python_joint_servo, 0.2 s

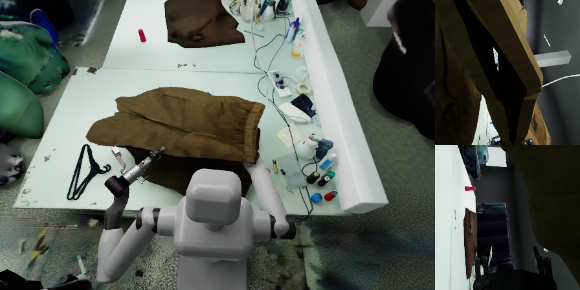R joints 65 -7 -81 -14 -24 -13 -33, 733 76 269, 79 58 18, -15 -11 98, 70. L joints 44 33 -45 -131 -147 44 20, 346 267 323, 79 -60 -11, 2 -16 99, 21. Camera -149 -1 1288, 49 1 -87, 5 -100 2
right.servo_j([1.129, -0.121, -1.407, -0.246, -0.411, -0.225, -0.574])
right.gripper.move(0.070)
left.servo_j([0.769, 0.583, -0.790, -2.284, -2.565, 0.762, 0.344])
left.gripper.move(0.021)

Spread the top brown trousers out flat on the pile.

right.gripper.move(0.071)
left.gripper.move(0.000)
